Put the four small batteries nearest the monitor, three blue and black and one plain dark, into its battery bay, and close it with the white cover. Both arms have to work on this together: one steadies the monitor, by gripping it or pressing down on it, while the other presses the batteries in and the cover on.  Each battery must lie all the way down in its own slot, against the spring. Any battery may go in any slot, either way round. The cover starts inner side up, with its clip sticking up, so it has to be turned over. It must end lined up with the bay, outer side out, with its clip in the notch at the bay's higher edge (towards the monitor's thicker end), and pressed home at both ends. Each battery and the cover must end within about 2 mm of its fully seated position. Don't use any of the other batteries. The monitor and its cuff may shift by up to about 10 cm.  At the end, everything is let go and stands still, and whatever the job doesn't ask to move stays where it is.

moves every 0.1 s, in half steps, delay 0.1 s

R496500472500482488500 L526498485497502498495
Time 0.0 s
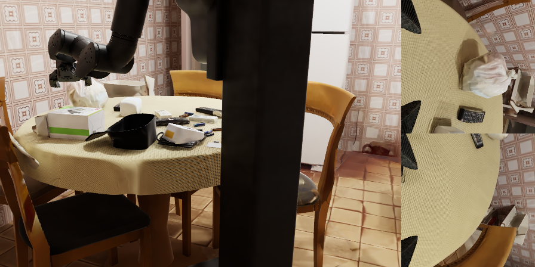C517 R518572727446558561574499567095e568532604 L369575650483558580598498522095e437533534

R494502442499466476500 L551496471494504494495
R495506410500460469494 L584496453494506494486
R491508386500460469494e596490475 L605498441494506494488e534512422
R491516372499460468492e597484473 L617500434493508493482e537508415
R495516372500458467494 L615500430492508495487
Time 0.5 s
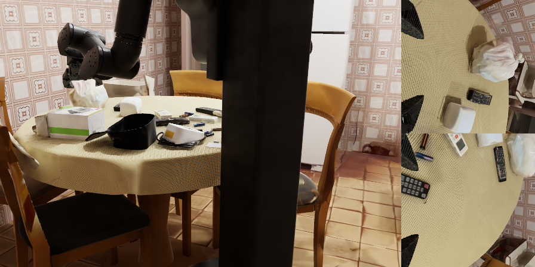C517 R514572703443571542545485588089e582530601 L390573638490563577598494518079e444535523

R491516372499458468493 L614498435493506496482
R491516372500458469495 L617500434494506494487
R491516372500458469494 L617500434493506493483e542488422
R491520372499458468495 L615502433493506493488e537482422
R487520374499458468493 L614502432493508493483
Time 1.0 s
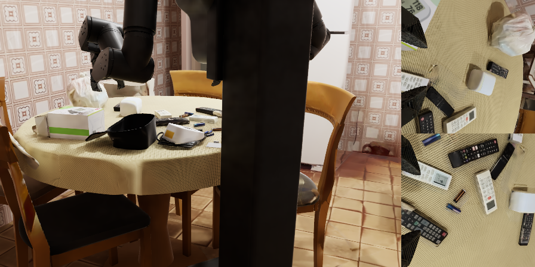C517 R511576671453586521505478597081e597524600 L418572622497567574599490514055e456533505

R489520375499458471495 L616504431493508493487
R487518378501456472493 L618504432493506493482
R487522378499456471495 L619506431491506492487
R486526380499458471494 L621508432492506490482e537448419
R485530384501458472495 L618508432494506491487e529440417
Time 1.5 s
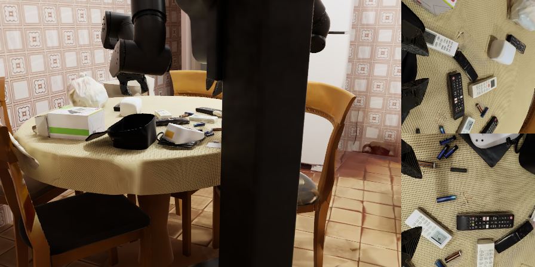C517 R509582639473596506464484592073e599520608 L447573606504571570598484510032e468524486

R484544386499456471493 L616514429493508493482
R483556392499458471495 L620518429491508492488
R485554429501458472495 L619528431491508492486
R490550463498458473500 L618534432492508490490
R493526496501478484500 L586544445490508489487e484462466
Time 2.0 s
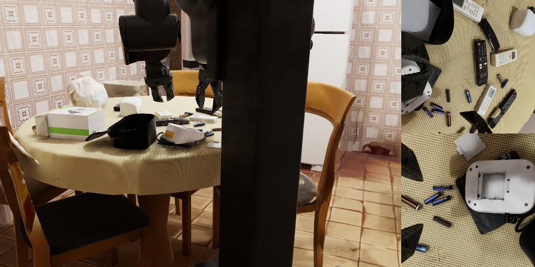C517 R507595616499600499429499571065e587523614 L474578590512574566598480505008e473510471

R494506501502494497500 L553548465491506492492e471492489
Re496492514 L517528487
Re496492514 L508508498
R501498506
hold
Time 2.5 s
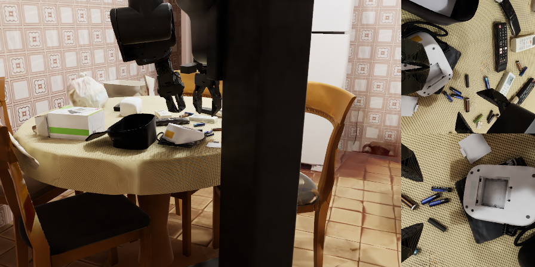C517 R506596617500600500427500569065e584523617 L481584585516577562597477503000e471507467

hold
hold
hold
hold
hold
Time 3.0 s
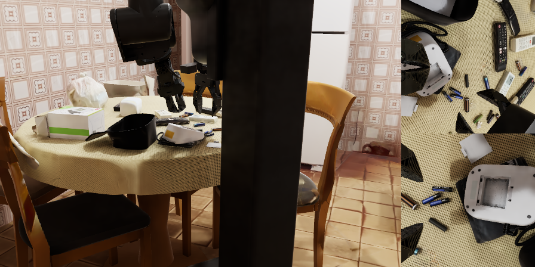C517 R506596617500600500427500569065e584522618 L481584585516577562597477503000e471507468

hold
R495504504500480500500 L497516498
R490508508500462500500 L492534497
R487510518501456498500 L490544494
R483516523501456498500 L492544495
R481516526502456501495 L495534497e478510505
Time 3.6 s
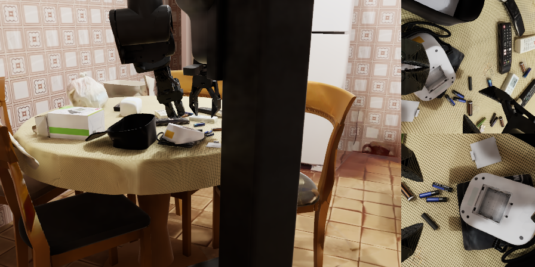C517 R503599618500600499409500542065e584519623 L480591585516576563597477503000e470508468

R483516527503458499495 L497522498e475508503
R484518525503458499495 L497514501
R481520523502456501500 L498514499
R483522523503456499500 L495512492
R485522524503456499500 L491510487
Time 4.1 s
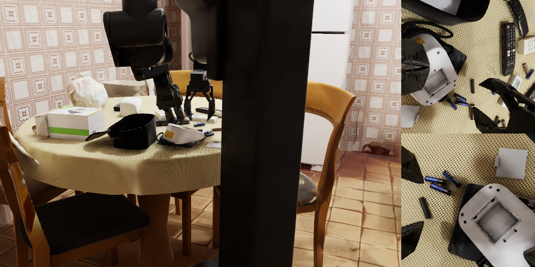C517 R499604622500600500400500502060e581514630 L480594586517575563597476503000e467509468

R486518515500456500500 L486508482
R491514514501456498500 L481510478e482490491
R495506508503474499500 L479510477e480490490
R496500507502494501500 L476510478
L483510482
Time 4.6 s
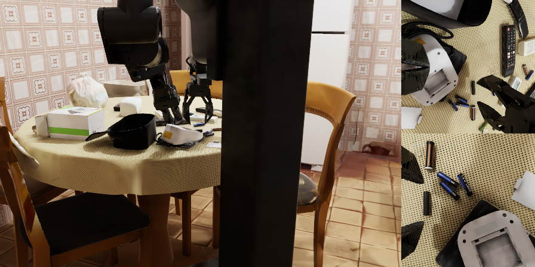C517 R497607624500600500403500475060e577511635 L478594584517575564597475502000e464507467

L488510485
L491510487
L493510489
L493510489
L493510489
L493508489
L494508491
L495508492
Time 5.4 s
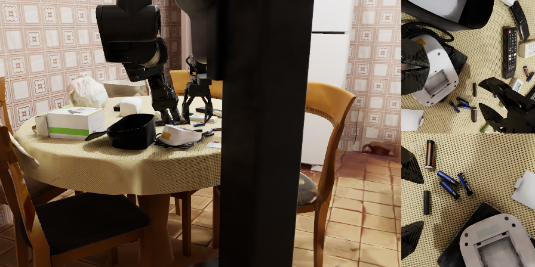C517 R497607624500600500403500475060e576511635 L477594583517576563597476503000e464507467

L495508492
L495508492
L495508492
L495508492
L495506492
L495506492
L497506493
L497506493
L497506493
L497506493
L497506493
L497506493
R500510500 L499504497
R500522500 L500500500
R499524497
R500522493
R499516494
R501510494
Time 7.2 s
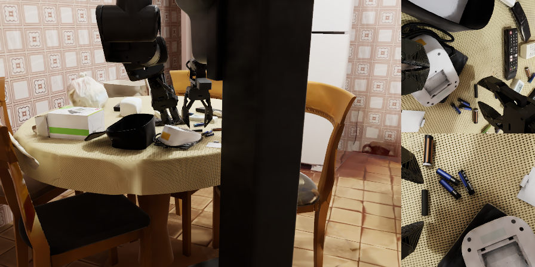C517 R497612625500600500403500475060e575512634 L476594583516576563597477503000e464507467

R500506496
R500504496
R499502494500502500472
R499502494500500500472
R500502493498500499478
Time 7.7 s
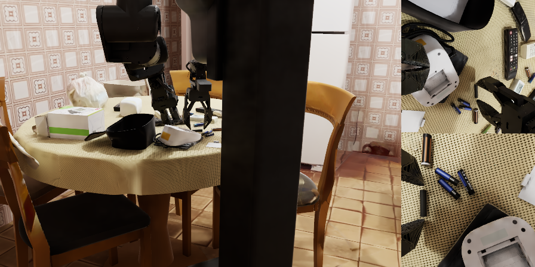C517 R497612624500600500403500475044e575512634 L476594583516576563597477503000e464507467

R500500496500500500488
R501500498500500500488
R501500498500500500488
R499484497496510500490
R500466493492520502490
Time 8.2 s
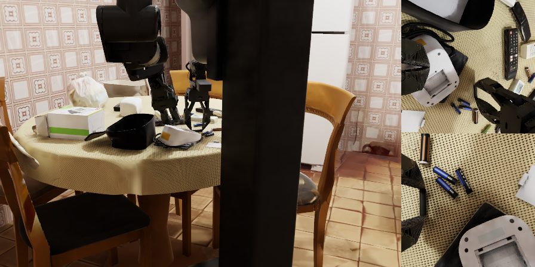C517 R497611623500600499403500478044e577512633 L476594583516576563597477503000e464507467

R494450475484538507490
R496442457476552508490
R495450440475554510490
R493458432475556510490
R492470419472556511490
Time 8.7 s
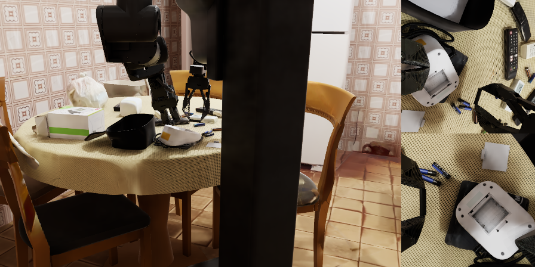C517 R494598613488598483403492523044e585515627 L476594583516576563597477503000e464507467

R490478418472554511490
R490490414471554508490
R488498414471554508490
R487510430470554510490
R489518453470556510490
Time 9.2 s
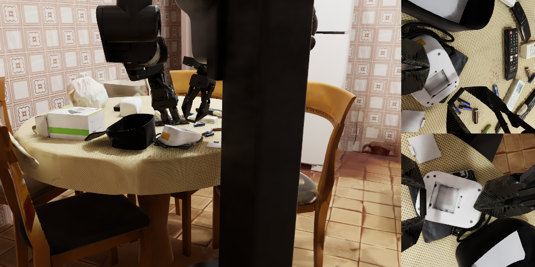C517 R490596595467590471428495569043e592521613 L476594583516576563597477503000e464507467

R499514478483532504490
R504504486494508499490
R499498497e500504488
R497496501e501504491
R497498498
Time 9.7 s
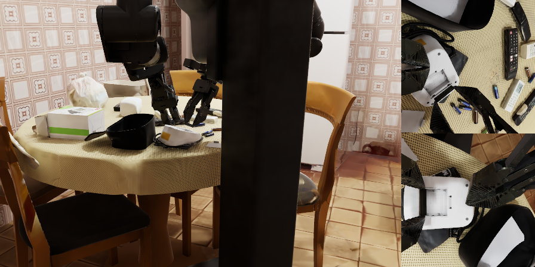C517 R490598593462587470439500579043e595524604 L476594583516576563597477503000e464507467

hold
hold
hold
hold
R498510499 L500502500
R495520497 L500504500
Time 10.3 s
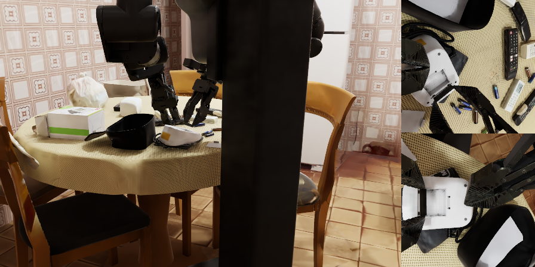C517 R489598592461587470439500579043e595525604 L476594583516576563597477503000e464507467

R498522496 L500506500
R499516494 L500508500
R500510496 L500506500
R500506496 L501506498
R500504496 L501506498
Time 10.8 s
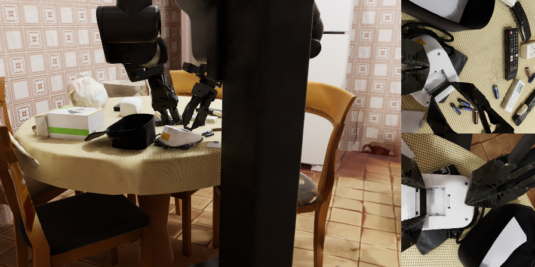C517 R489601592461587470439500579043e594525603 L476595583516576563597477503000e464507467

R499502497 L501504498
R501502498498500499514 L499504497
R501502498500500500508 L499504497
R500502500500500500505 L499504497
L499504497
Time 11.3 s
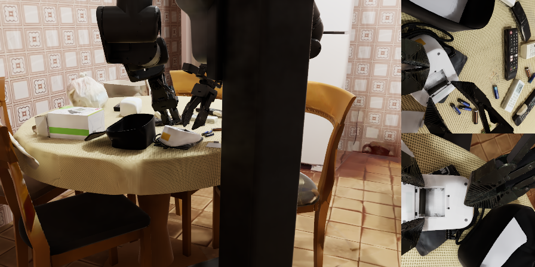C517 R489602592461587470439500579051e594525603 L476595583516576563597477503000e464507467

L499504497
L499504497
R501488506500500500494 L499504497
R503476511500500500494 L499504497
R499480516502500501460 L501504498
R500490514502500501460 L499504497
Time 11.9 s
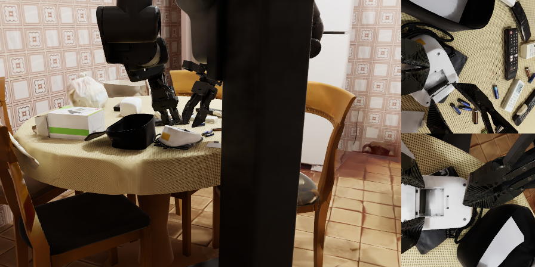C517 R489599593461587470438500579038e594525603 L476595583516576563597477503000e464507467

R500498507500500500462 L499504497
R497500501500500500480 L499504497
R496508500500500500494 L499504497
R495514497 L499504497
R497516498 L501504498
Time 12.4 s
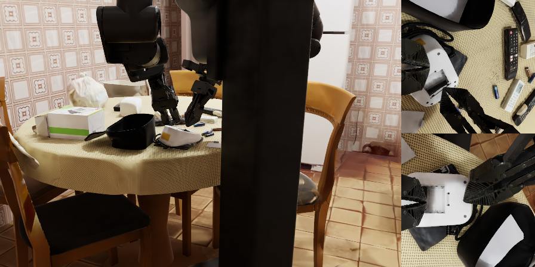C517 R488600593461587470438500579000e594525604 L476595583516576563597477503000e464507467

R497514498 L499504497
R498510499 L499504497
R501510498 L499504497
R501508498 L499504497
R501504498 L501504498
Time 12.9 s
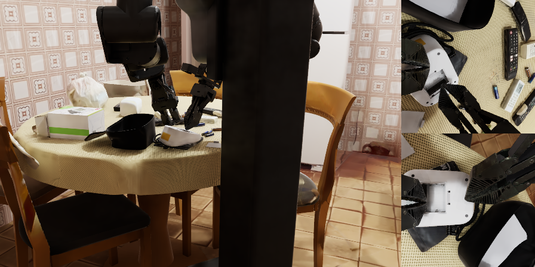C517 R488602594461587470438500579000e593525604 L476595583516576563597477503000e464507467

R504484500 L501500498
R508464503 L499496497
R506472506 L499496497
R502492508
R501500506
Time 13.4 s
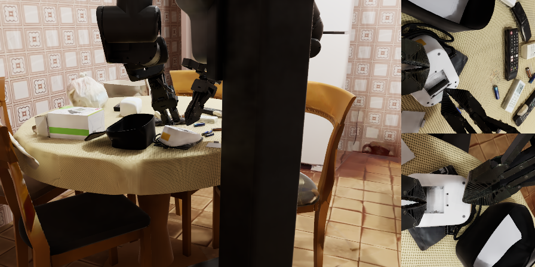C517 R488598593461587469438500579000e594524606 L476594583516577562597477503000e464507467

R502500504
R502500504
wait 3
R507494507508478498514
R514486511517454499509
R522488525522446499517
R532494532521446497512
R536500537521446497520
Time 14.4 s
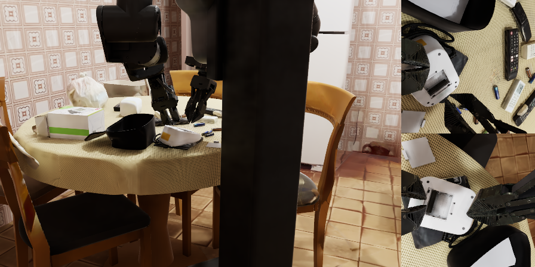C517 R494595596475592469412492546017e593519616 L476594582516577562597477503000e464507467

R534504536522448499515
R536508537523448498522
R536510532521446497516
R532514532520448498522
R531518534520448498515
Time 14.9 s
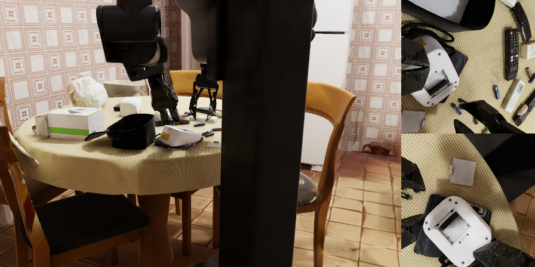C517 R503598603489597478401488496046e592512626 L476594582516576562597477503000e464507467

R530522531521448497513
R527524529521448497508
R521530520520446498500
R515534517520446498500
R508528510518446497500
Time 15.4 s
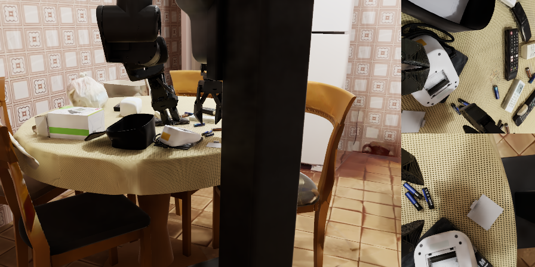C517 R509605609499600494415496447056e587510632 L476594582516576562597477503000e464507467

R501520503518446497500
R494508501510470499500e478508501
R497502498503492499500e496508495
hold
R500502493
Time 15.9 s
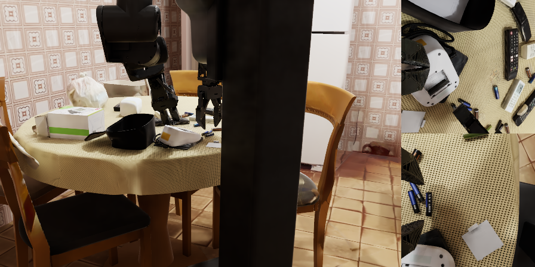C517 R509607610500600501426500433056e583510633 L476594582516576562597477503000e464507467

R499500494
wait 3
R499512497
R499522497
R501524498
R501522498
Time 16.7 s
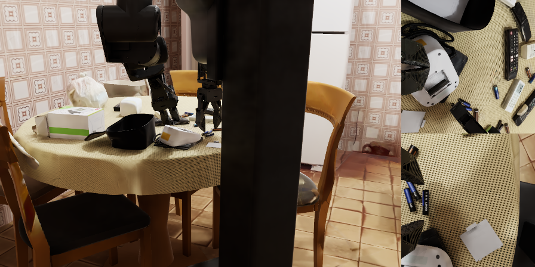C517 R509610609500600501426500433056e582511632 L476594582516576562597477503000e464507467

R501516498
R501510498
R500504500
hold
R500502500500500500475
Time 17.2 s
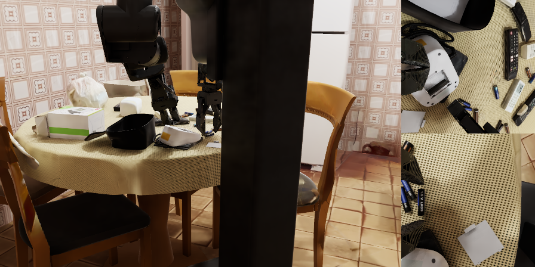C517 R509612609500600500426500433056e581512632 L476594582516576562597477503000e464507467

R500502500500500500475
R500502500500500500481
R500500500500500500488
R500500500500500500488
R500500500500500500488
R498490499497506501490
R498478499496510502490
